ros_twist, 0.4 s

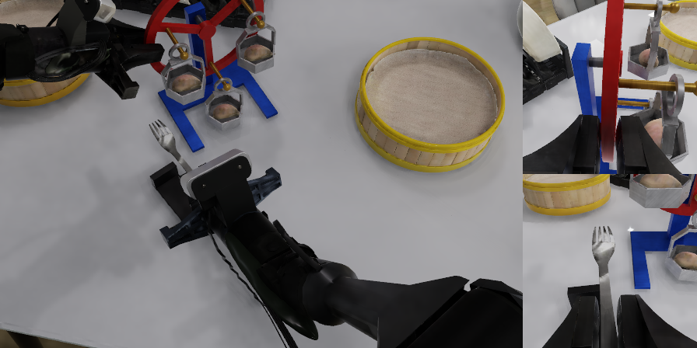R 368 103 83, 68 65 -35, 69 -73 -2, 10. L 509 194 169, 62 -63 -47, -73 -68 -4, 9. Camera 14 -39 734, 50 8 -86, 16 -99 0

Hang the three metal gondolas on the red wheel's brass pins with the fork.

right_twist: {linear: {x: -0.012, y: 0.022, z: -0.053}, angular: {x: 0.02, y: -0.02, z: 0.06}}
right_gripper: {position: 0.000}
left_twist: {linear: {x: 0.000, y: 0.000, z: 0.000}, angular: {x: 0.00, y: 0.00, z: 0.00}}
left_gripper: {position: 0.006}
